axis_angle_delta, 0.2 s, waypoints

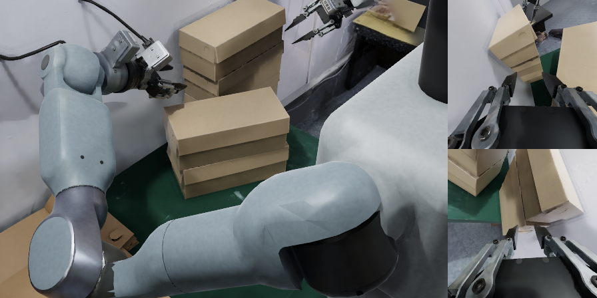R 533 -436 198, 57 57 -60, 76 -9 64, 35. L 578 -92 222, 9 -86 -50, -91 13 -39, 53. Camera -171 561 888, 51 -55 -66, -73 -68 0

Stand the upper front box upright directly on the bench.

right position: -3.1 2.5 0.3; rotation: 0.31 0.53 -0.79 3.2; gripper: 3.5
left position: -0.6 1.7 0.0; rotation: 0.31 -0.30 -0.90 2.2; gripper: 4.9
